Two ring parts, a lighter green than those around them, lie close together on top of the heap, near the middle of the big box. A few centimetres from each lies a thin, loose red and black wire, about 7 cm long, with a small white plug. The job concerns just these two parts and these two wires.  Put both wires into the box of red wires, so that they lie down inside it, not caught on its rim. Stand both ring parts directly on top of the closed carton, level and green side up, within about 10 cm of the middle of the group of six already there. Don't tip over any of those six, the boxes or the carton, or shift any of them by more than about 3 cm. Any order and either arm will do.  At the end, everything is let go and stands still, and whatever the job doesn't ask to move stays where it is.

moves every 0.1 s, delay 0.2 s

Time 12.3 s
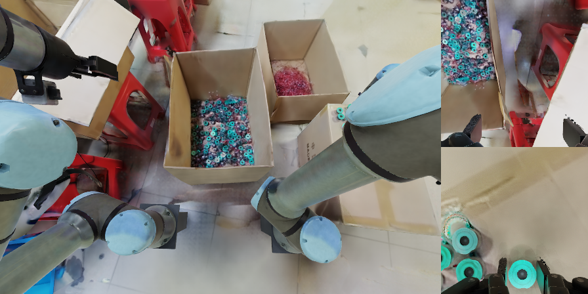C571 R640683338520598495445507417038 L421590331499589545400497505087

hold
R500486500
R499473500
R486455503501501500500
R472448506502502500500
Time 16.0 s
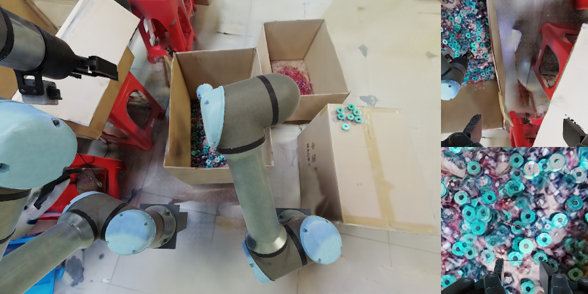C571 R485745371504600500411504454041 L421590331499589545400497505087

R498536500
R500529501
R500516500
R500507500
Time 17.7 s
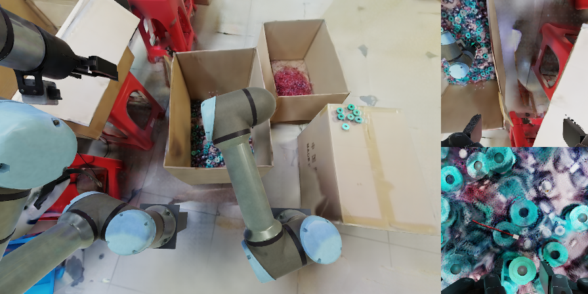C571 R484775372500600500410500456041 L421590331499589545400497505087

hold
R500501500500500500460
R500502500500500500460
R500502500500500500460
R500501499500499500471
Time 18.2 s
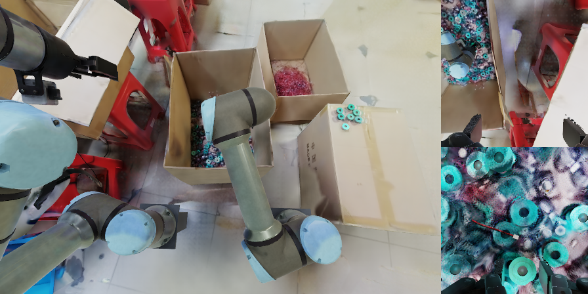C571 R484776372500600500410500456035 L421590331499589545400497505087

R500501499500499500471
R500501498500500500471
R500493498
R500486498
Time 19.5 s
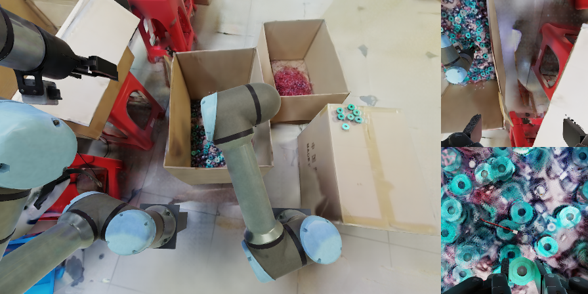C571 R484766372500600500410500456029 L421590331499589545400497505087

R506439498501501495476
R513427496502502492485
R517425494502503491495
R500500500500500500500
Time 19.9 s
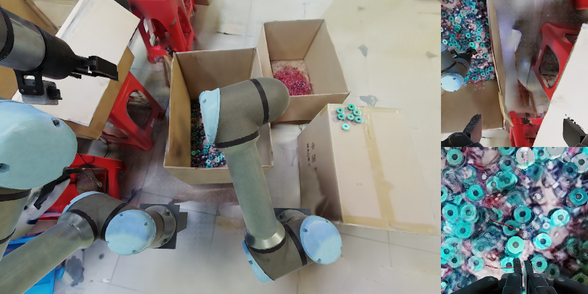C571 R485749371504600500410504457003 L421590331499589545400497505087

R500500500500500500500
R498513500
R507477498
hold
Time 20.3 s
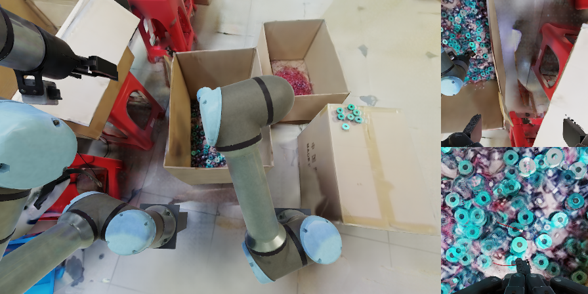C571 R487742370507600501410507458000 L421590331499589545400497505087

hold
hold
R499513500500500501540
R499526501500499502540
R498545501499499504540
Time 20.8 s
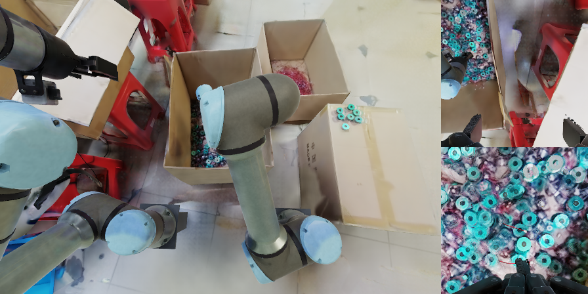C571 R488739370508600501410508458000 L421590331499589545400497505087

R499552503499498505527
R499551502499499505515
R500543502499498505500
R500524501
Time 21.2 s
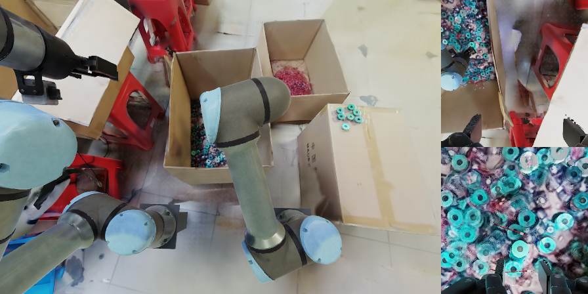C571 R487754370504600500410503457040 L421590331499589545400497505087

R501510501
R500500501
hold
hold
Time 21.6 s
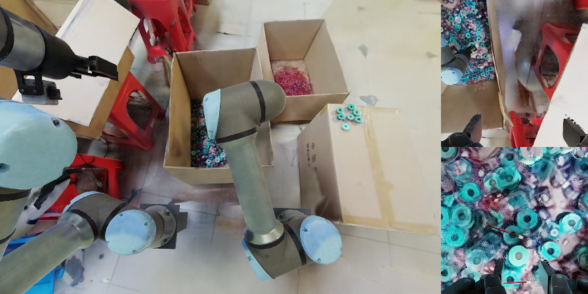C571 R487762370500600500411500455041 L421590331499589545400497505087

R501510501
R501520501
R501529501
R500530501
R500525501
R500519500
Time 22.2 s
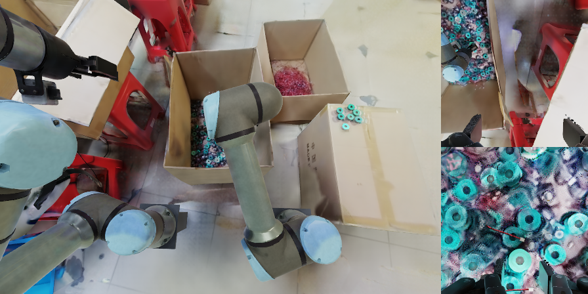C571 R487769371500600500411500455041 L421590331499589545400497505087

R501511500
R501507500
R501503501
hold
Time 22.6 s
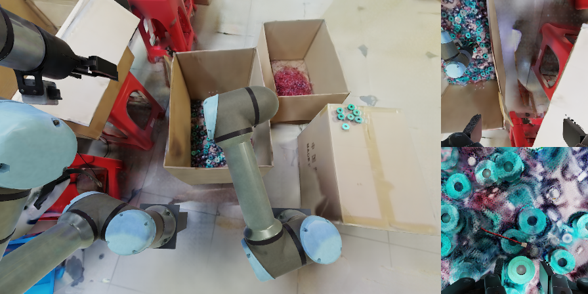C571 R487775371500600500411500455041 L421590331499589545400497505087

hold
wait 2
R500501500500501500460
R500501500500501500460
R500501500500500500460
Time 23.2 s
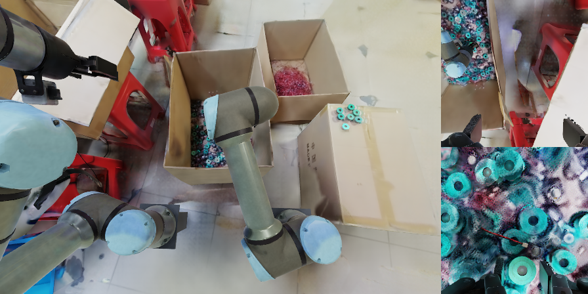C571 R487776371500600500411500455041 L421590331499589545400497505087

R500501500500499500471
R500500500500500500471
R500500500500501500471
R500493499
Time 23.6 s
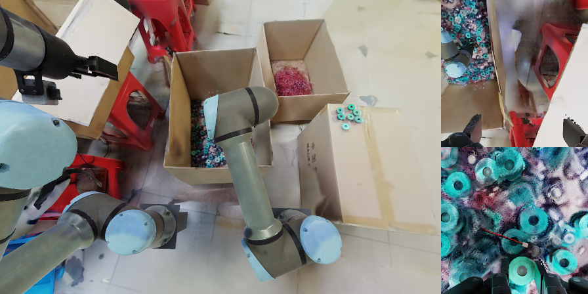C571 R487776371500600500411500455029 L421590331499589545400497505087

R500485499
R500472500
R499465501
R499474501
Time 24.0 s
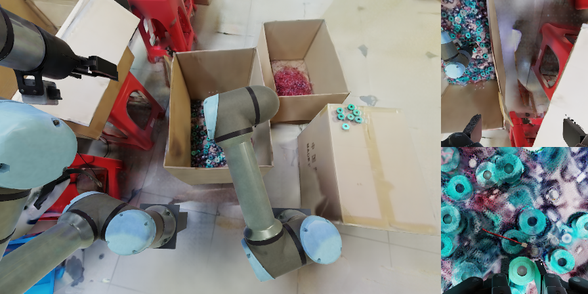C571 R487772371500600500410500456029 L421590331499589545400497505087

R500488500
hold
hold
hold
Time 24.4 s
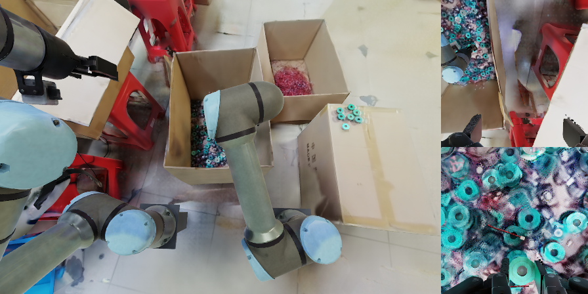C571 R487766371500600500410500456029 L421590331499589545400497505087

hold
R500486500
R500472501
R502450499501500497490
R505440498501501495490
R511429495502502492490
R515427494501503492490
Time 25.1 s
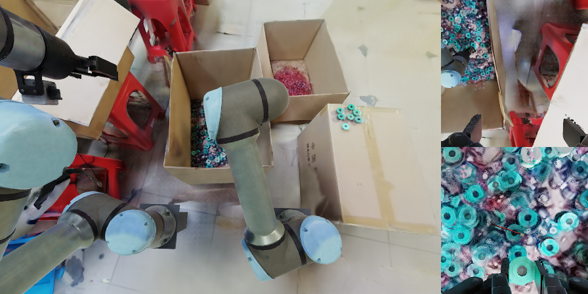C571 R488755371502600500410502456029 L421590331499589545400497505087

R521425492501503492490
R524426492501504493490
R528428490501504494490
R530429491501504495490
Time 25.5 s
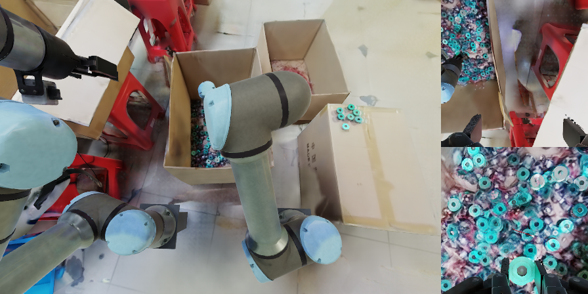C571 R495725368513599501409512460029 L421590331499589545400497505087

R532430490501504495490
R533431490501505496490
R536432489501505496490
R538433489500505497490
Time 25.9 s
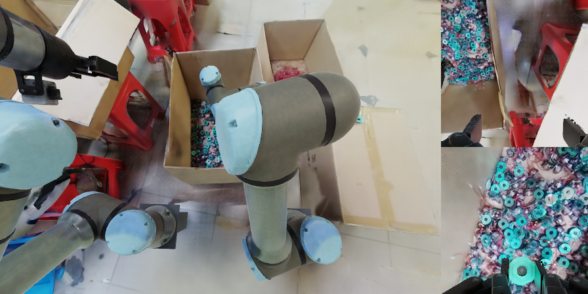C571 R504703365518598502408518464029 L421590331499589545400497505087

R541435489500505496490
R543436489500505497490
R548441488501505498490
R551444487500505499490
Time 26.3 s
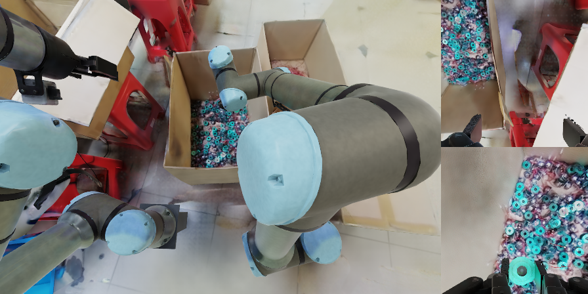C571 R518679361523597500407522470029 L421590331499589545400497505087

R559454487500505499490
R564461487499506500490
R571474487500506502490
R572481487499506503490
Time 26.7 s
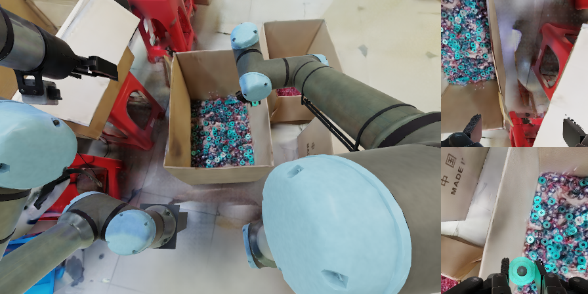C571 R537660356524597499406524476029 L421590331499589545400497505087

R574491487499506504490
R575495488499506504490
R576500487499506504490
R575502488499505504490
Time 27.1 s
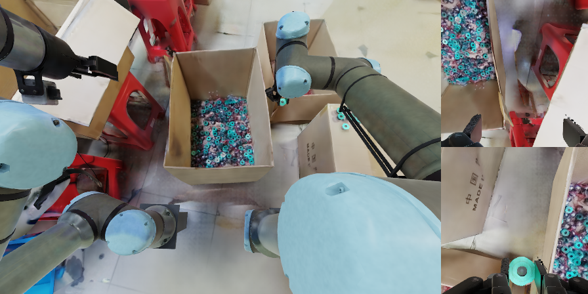C571 R564654352521598496403520483029 L421590331499589545400497505087

R575505488499505504490
R575507489499506505490
R575508489499506505490
R575510489498506505490
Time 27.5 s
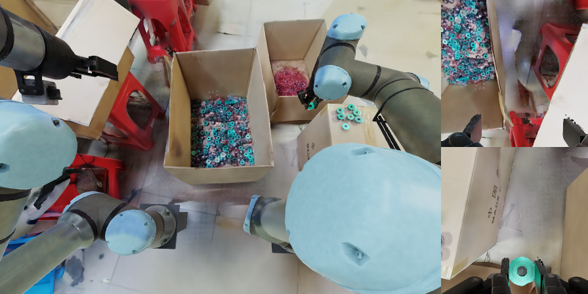C571 R591655347516599494402515490029 L421590331499589545400497505087

R575511489499505504490
R575512490499506504490
R574515490499506505490
R574518490499506505490
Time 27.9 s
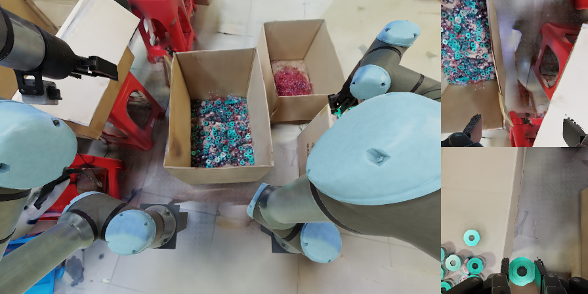C571 R621659343509599491400509498029 L421590331499589545400497505087

R568525490499505505490
R563530491499504504490
R544536494499503503490
R529539496
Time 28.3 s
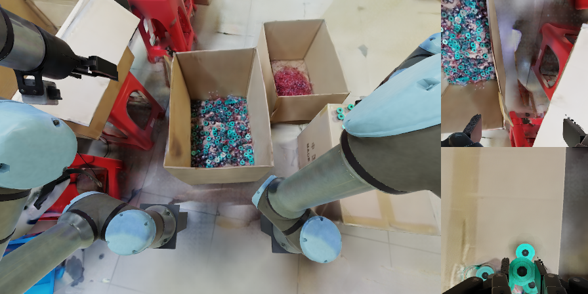C571 R644665339503599490400503504029 L421590331499589545400497505087

R511534499
R504529499
R499519500
R499515500
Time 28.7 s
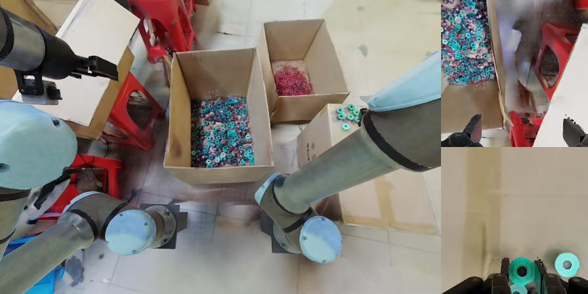C571 R654678338501599489400502506029 L421590331499589545400497505087

R499508500
R499505500
R499502500500501500514
R500501500500500500512
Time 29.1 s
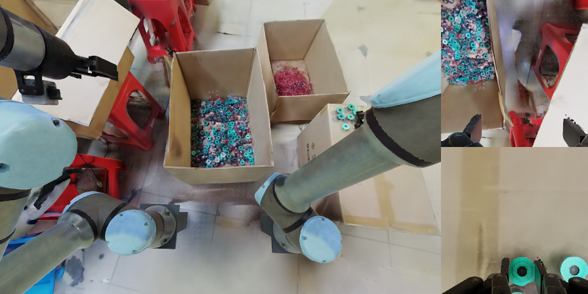C571 R654682338501599489400502506029 L421590331499589545400497505087

R500501500500500500512
R499501500500500501507
hold
hold
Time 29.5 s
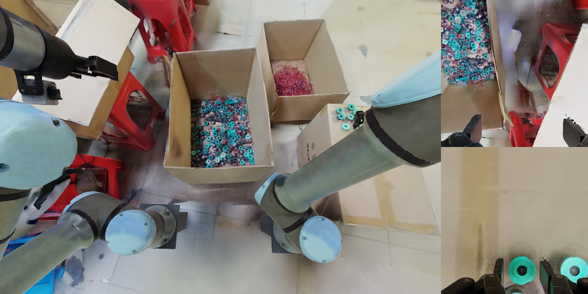C571 R654683338501599489400502506042 L421590331499589545400497505087

hold
hold
R501486500
R500473500
R486456502500495499500
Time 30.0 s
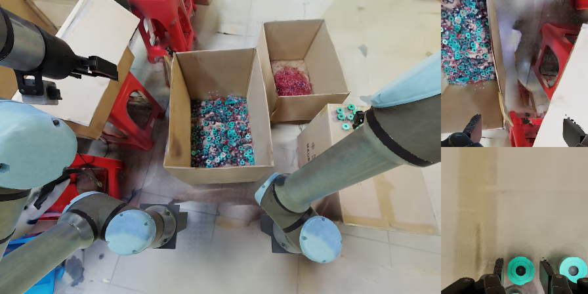C571 R653682338500599489400501507041 L421590331499589545400497505087

R472450504501491499500
R451453508501485499500
R440462509501483500500
R429473511501480500500
